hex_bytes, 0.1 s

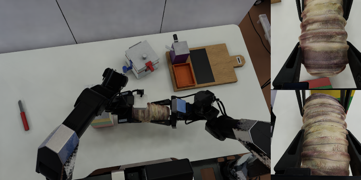R 65 778 184, -97 22 4, 5 1 100, 61. L 13 772 186, 65 76 -1, -3 1 -100, 66. Camera 922, 0 95 33, 100 0 0

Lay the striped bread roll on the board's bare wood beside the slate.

8118017FD800800800891800800800800800800104
